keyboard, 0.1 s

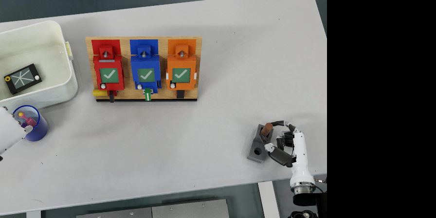R 262 1035 331, -75 -15 65, 66 -1 75, 33, tips -65 120 176, -73 173 192, -67 123 143, -86 121 132, -107 126 124. L -336 929 263, 0 100 0, 66 0 75, 77, tips 28 94 190, 29 201 196, 40 128 150, 61 130 141, 81 136 135. Camera 1117, 0 94 35, 100 0 0

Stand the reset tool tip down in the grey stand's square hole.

R> d1 s1 z5 L> z5
